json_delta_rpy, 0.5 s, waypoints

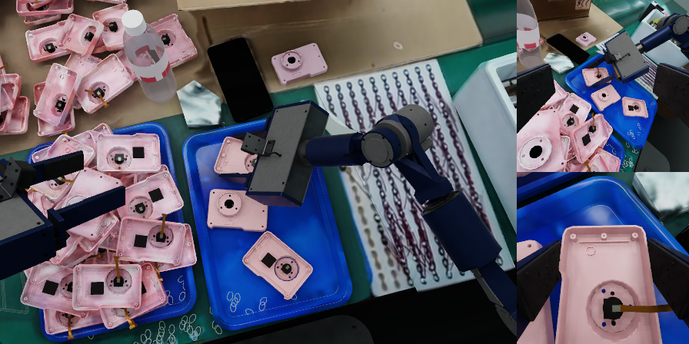R 520 -33 26, 35 57 -74, 85 -53 0, 67. L 458 151 262, 29 -79 -54, -75 -54 38, 86. Camera 239 -6 868, 28 -7 -96, -25 -97 -1

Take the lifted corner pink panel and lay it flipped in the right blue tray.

{"right": {"position": {"x": -4.8, "y": 1.2, "z": 40.0}, "rotation": {"roll": 0.2, "pitch": -0.6, "yaw": -1.0}, "grip": 0.65}, "left": {"position": {"x": -0.1, "y": -0.2, "z": -0.3}, "rotation": {"roll": 0.3, "pitch": -0.1, "yaw": 0.3}}}
